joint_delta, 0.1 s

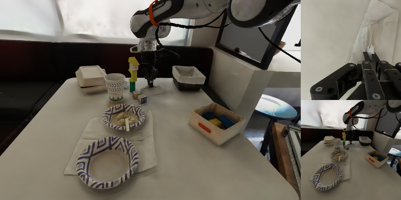R joints -18 70 -4 -45 9 99 -82, 680 -221 26, -24 17 -96, -83 48 29, 9. Camera 322 419 366, 42 -75 -51, -86 -51 6

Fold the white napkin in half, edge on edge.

R509482492472493516512491
